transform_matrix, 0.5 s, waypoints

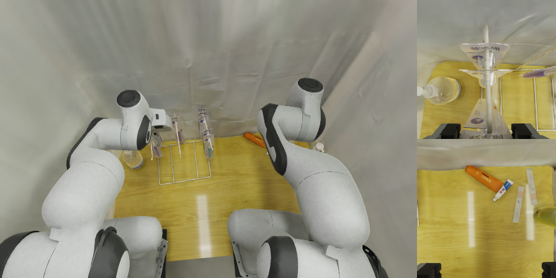R 329 -348 347, -2 0 -100, 3 -100 0, 78. L 391 179 308, 15 3 -99, 9 -100 -1, 41. Camera -91 -42 1126, 48 -2 -88, -5 -100 -1
right matrix: 0.999 0.026 -0.021 0.329 0.026 -1.000 -0.005 -0.348 -0.021 0.004 -1.000 0.347; gripper: 0.078
left matrix: 0.985 0.092 0.147 0.391 0.088 -0.996 0.028 0.179 0.149 -0.015 -0.989 0.308; gripper: 0.041

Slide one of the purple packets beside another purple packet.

right matrix: 0.999 0.027 -0.020 0.329 0.027 -1.000 -0.004 -0.348 -0.020 0.004 -1.000 0.347
left matrix: 0.994 0.105 0.025 0.245 0.105 -0.994 0.000 0.141 0.024 0.003 -1.000 0.314; gripper: 0.036
